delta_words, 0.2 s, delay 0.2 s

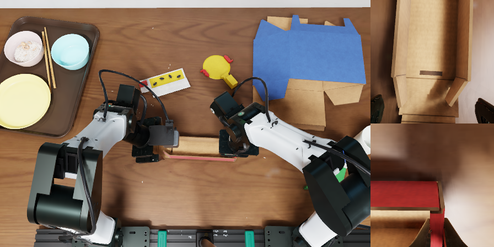R 137 876 224, 1 100 -1, 100 -2 -6, 9. L -74 872 239, 49 87 -3, -4 -1 -100, 76. Camera 908, -1 94 33, 100 1 0

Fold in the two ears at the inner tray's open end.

R near 1 tipaway 0 close 9 L right 1 down 1 near 1 cw 1 close 47
